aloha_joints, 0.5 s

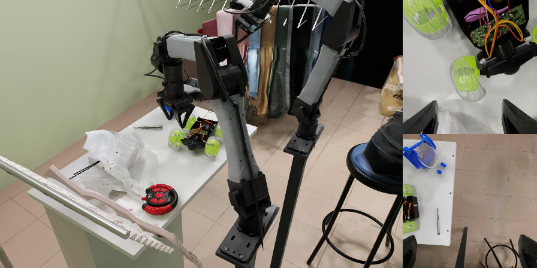R joints -13 78 98 -83 -6 -12, 280 -273 299, 46 1 -89, 2 -100 0, 98. L joints -28 118 105 -78 0 80, 348 46 108, -2 1 -100, -95 30 2, 63. Camera -177 752 670, 43 -70 -58, -85 -52 0
[-0.488, 2.061, 1.833, -1.356, 0.003, 1.390, 0.64, -0.219, 1.358, 1.703, -1.448, -0.112, -0.212, 1.00]

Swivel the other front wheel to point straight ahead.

[-0.486, 2.073, 1.683, -1.184, 0.002, 1.297, 0.65, -0.219, 1.358, 1.703, -1.448, -0.112, -0.212, 1.00]
